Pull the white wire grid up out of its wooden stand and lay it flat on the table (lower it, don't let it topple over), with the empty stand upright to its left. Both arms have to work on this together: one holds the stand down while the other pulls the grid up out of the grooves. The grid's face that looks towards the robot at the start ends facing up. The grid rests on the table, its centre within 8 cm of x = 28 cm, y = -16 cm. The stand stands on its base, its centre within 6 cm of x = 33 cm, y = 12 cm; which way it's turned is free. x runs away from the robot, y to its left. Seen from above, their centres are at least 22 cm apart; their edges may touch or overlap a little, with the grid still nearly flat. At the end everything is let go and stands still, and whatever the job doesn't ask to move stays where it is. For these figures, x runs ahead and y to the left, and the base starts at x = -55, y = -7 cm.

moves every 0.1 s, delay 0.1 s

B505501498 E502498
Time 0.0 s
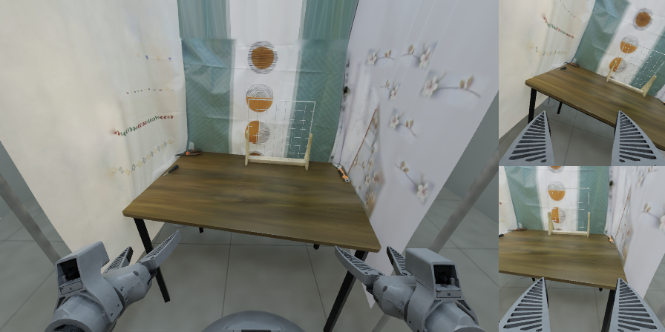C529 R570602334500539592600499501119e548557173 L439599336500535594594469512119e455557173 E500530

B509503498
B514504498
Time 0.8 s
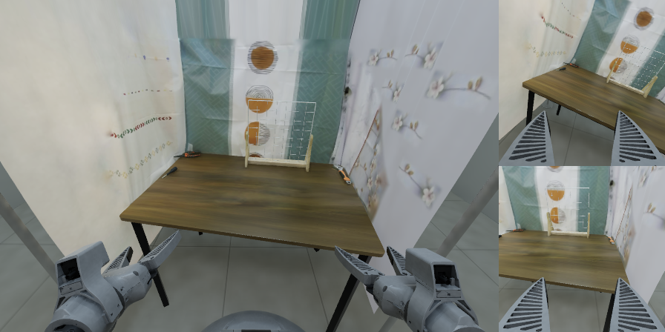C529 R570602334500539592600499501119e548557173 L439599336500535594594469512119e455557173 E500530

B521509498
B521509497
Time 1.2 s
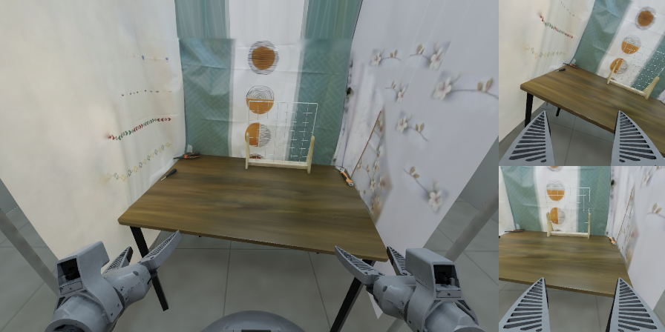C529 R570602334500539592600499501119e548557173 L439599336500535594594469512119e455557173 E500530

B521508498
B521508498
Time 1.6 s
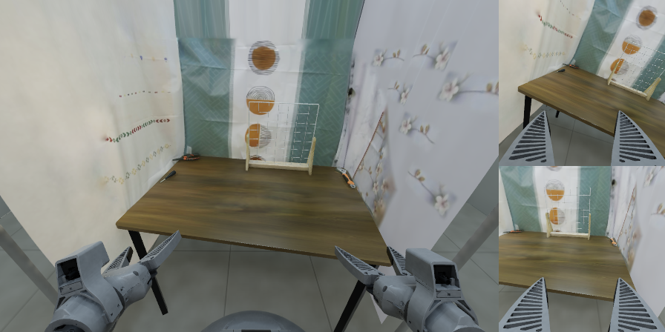C529 R570602334500539592600499501119e548557173 L439599336500535594594469512119e455557173 E500530

B522509497
B522509497
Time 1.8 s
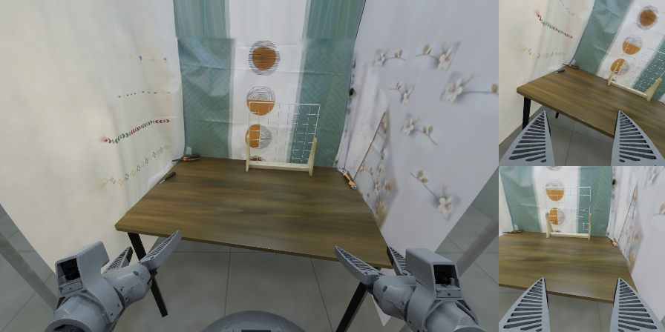C529 R570602334500539592600499501119e548557173 L439599336500535594594469512119e455557173 E500530

B522508498
B522508498
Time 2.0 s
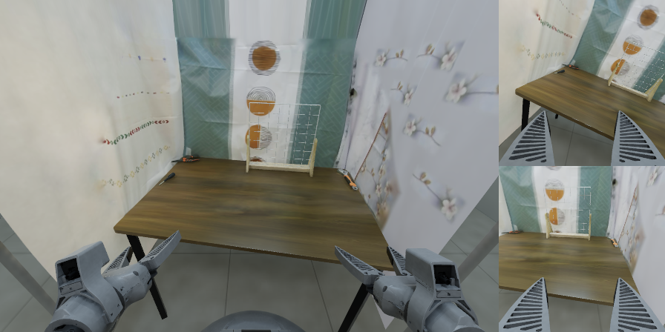C529 R570602334500539592600499501119e548557173 L439599336500535594594469512119e455557173 E500530

B521508498
B521509497
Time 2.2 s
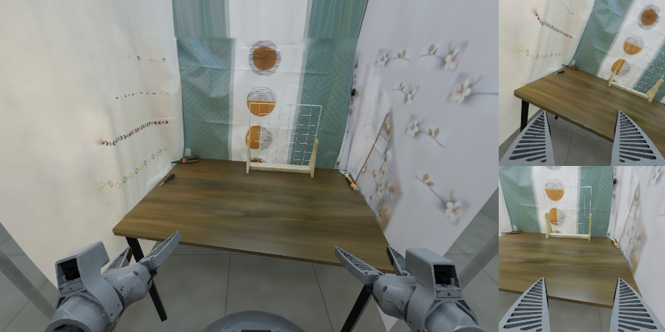C529 R570602334500539592600499501119e548557173 L439599336500535594594469512119e455557173 E500530

B521509497
B521509497
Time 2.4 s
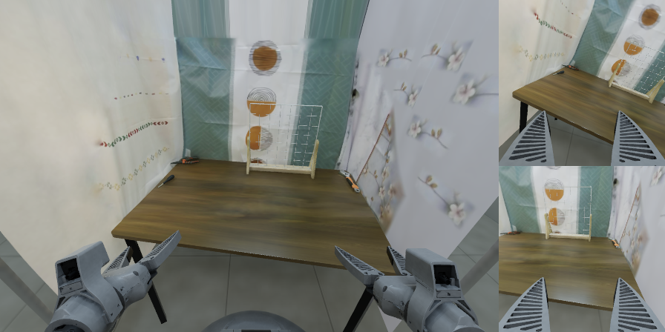C529 R570602334500539592600499501119e548557173 L439599336500535594594469512119e455557173 E500530

B521509498
B521509498
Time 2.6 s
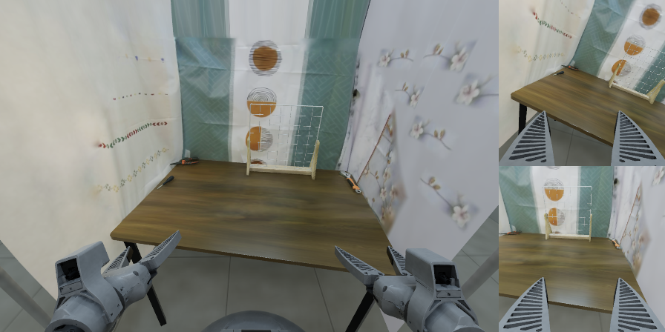C529 R570602334500539592600499501119e548557173 L439599336500535594594469512119e455557173 E500530

B521509498
B521508497
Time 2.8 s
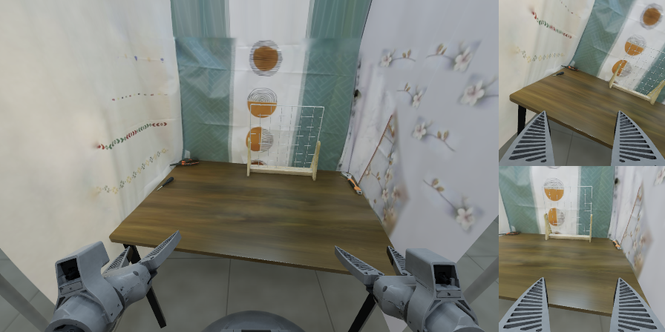C529 R570602334500539592600499501119e548557173 L439599336500535594594469512119e455557173 E500530

B521508497
B521508497
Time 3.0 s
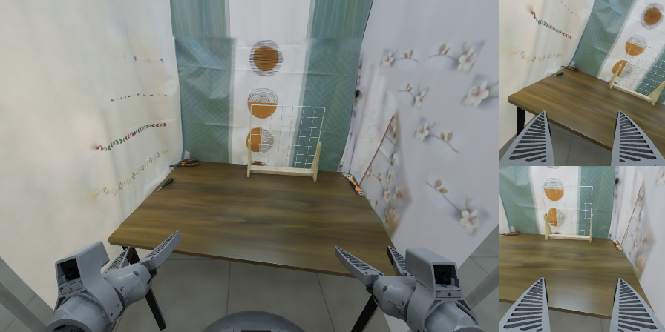C529 R570602334500539592600499501119e548557173 L439599336500535594594469512119e455557173 E500530

B521509497
B521509498
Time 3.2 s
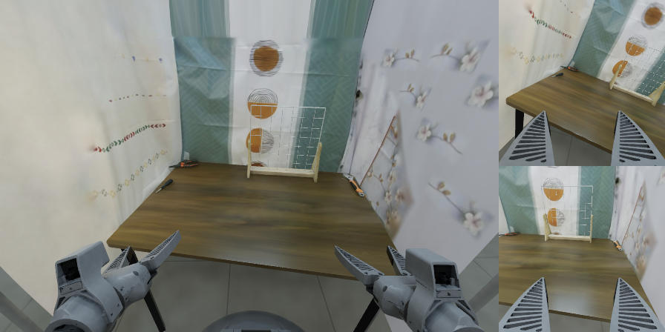C529 R570602334500539592600499501119e548557173 L439599336500535594594469512119e455557173 E500530

B522509498
B522509498
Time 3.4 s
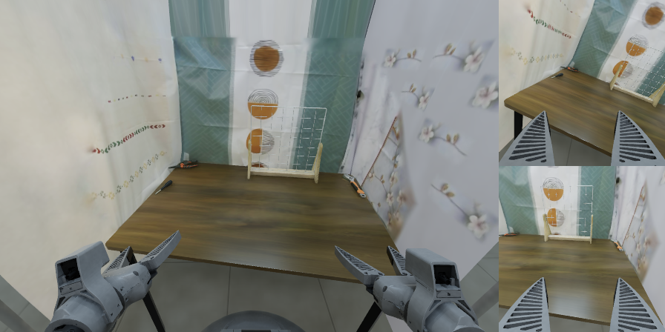C529 R570602334500539592600499501119e548557173 L439599336500535594594469512119e455557173 E500530

B522509497
B522509497
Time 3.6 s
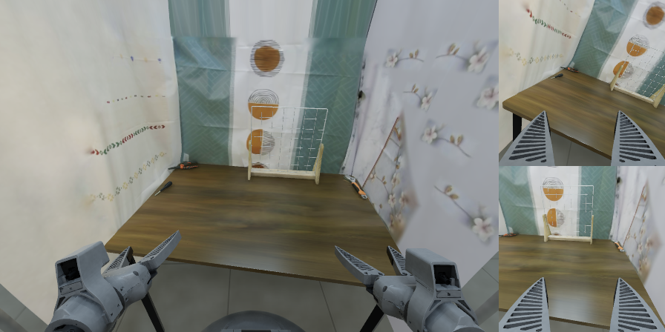C529 R570602334500539592600499501119e548557173 L439599336500535594594469512119e455557173 E500530

B521508497
B521508498
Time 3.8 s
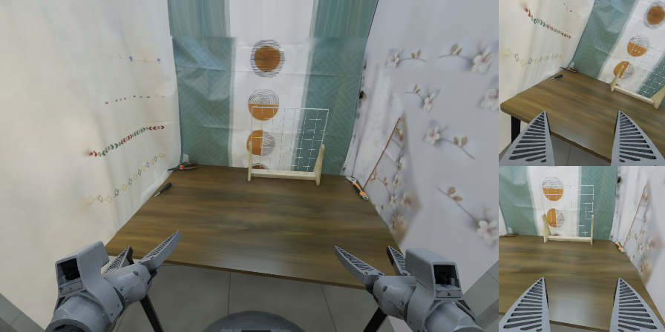C529 R570602334500539592600499501119e548557173 L439599336500535594594469512119e455557173 E500530

B521508498
B521509498
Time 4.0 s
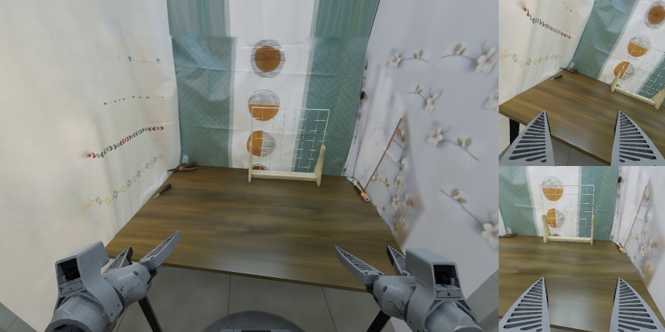C529 R570602334500539592600499501119e548557173 L439599336500535594594469512119e455557173 E500530

B521509497
B521509497
